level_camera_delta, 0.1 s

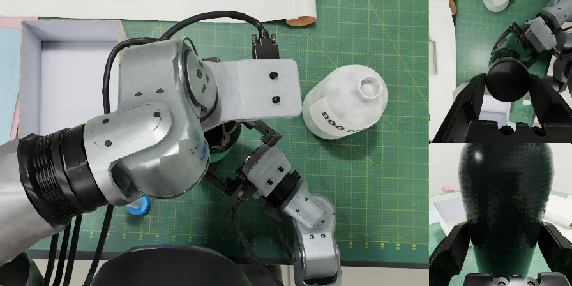R 25 646 85, -76 1 64, 64 1 76, 70. L 26 506 83, 28 96 3, 8 0 -100, 47. Camera 784, 5 99 10, 100 -5 0

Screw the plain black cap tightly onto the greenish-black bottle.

R500500500500500500458 L500508500499500499456
